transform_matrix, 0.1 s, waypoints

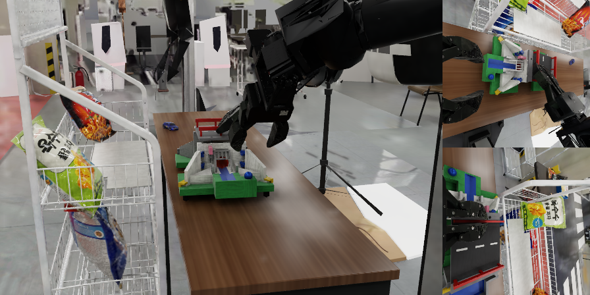R 467 -30 155, 77 -3 -64, -9 -99 -6, 5. L 438 152 162, -1 -65 -76, -100 1 0, 56. Camera 698 1046 438, -20 -94 -29, -98 21 0
right matrix: 0.632 -0.087 0.770 0.467 -0.100 -0.995 -0.031 -0.030 0.769 -0.057 -0.637 0.155; gripper: 0.005
left matrix: -0.011 -1.000 -0.009 0.438 -0.764 0.014 -0.645 0.152 0.646 -0.001 -0.764 0.162; gripper: 0.056

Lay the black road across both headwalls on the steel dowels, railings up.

right matrix: 0.639 -0.088 0.764 0.467 -0.090 -0.995 -0.039 -0.030 0.764 -0.044 -0.644 0.150; gripper: 0.000
left matrix: -0.016 -1.000 -0.015 0.438 -0.760 0.022 -0.650 0.151 0.650 0.001 -0.760 0.162
